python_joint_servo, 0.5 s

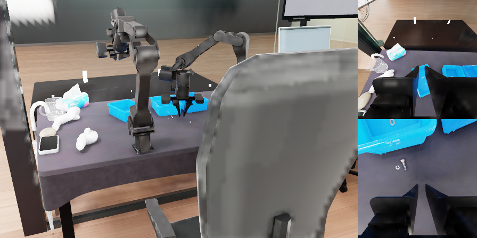R joints 46 99 63 -51 3 62, 218 -17 33, 7 0 -100, -28 -96 -2, 15. L joints 0 69 73 -43 0 1, 354 230 279, 77 0 -64, -1 -100 -1, 12. Camera -1027 516 521, 86 -36 -35, -38 -92 0
right.servo_j([0.802, 1.734, 1.096, -0.887, 0.055, 1.089])
right.gripper.move(0.015)
left.servo_j([-0.002, 1.211, 1.272, -0.750, 0.003, 0.010])
left.gripper.move(0.012)

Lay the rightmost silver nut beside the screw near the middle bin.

right.servo_j([0.792, 1.618, 0.957, -0.915, -0.005, 1.217])
